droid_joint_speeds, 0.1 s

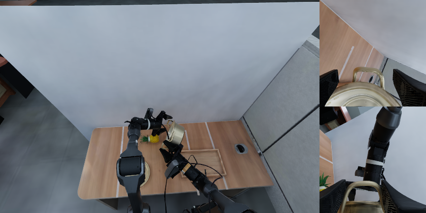R joints 15 69 -13 -27 -57 -50, 264 34 235, 73 68 6, 22 -32 92, 55. L joints 0 108 -77 -66 59 0, 438 5 179, 37 -77 -52, 41 -37 83, 86. Camera -72 59 936, 65 -1 -76, -3 -100 -1

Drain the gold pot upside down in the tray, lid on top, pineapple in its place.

[0.14, -0.31, -0.26, 0.08, 1.15, -0.06, 0.62, 0.22, -0.55, 0.52, 0.76, -0.15, 0.01, 0.06]
